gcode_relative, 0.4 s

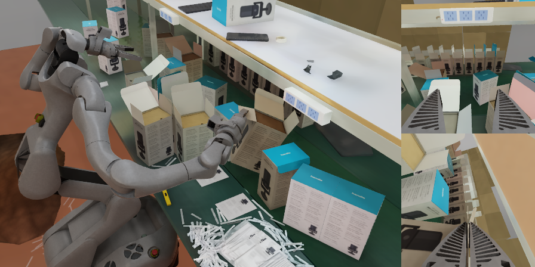R 590 -283 320, 77 63 -9, 21 -11 97, 4. L 334 320 408, 93 -1 -37, -2 -100 -3, 119. Base. Camera -163 -1315 1078, 38 73 -56, 89 -47 0

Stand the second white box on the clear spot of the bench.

T1 G91 G1 X-59.6 Y4.9 Z-1.3 A-0.7 B-1.0 C3.7 S0.0
